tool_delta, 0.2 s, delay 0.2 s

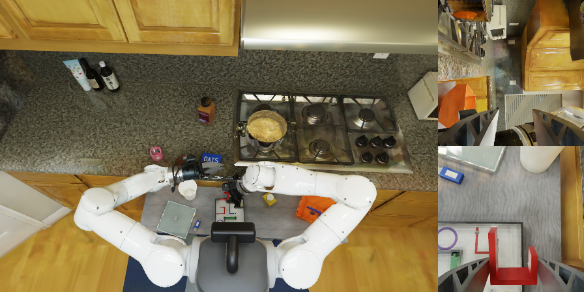R 23 1132 406, -43 90 5, -2 -7 100, 36. L 2 992 490, 98 -7 16, -7 -100 -5, 29. Camera 1172, -1 86 51, 100 1 0

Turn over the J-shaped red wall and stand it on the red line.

R500477535505470501464 L500500500500500500501
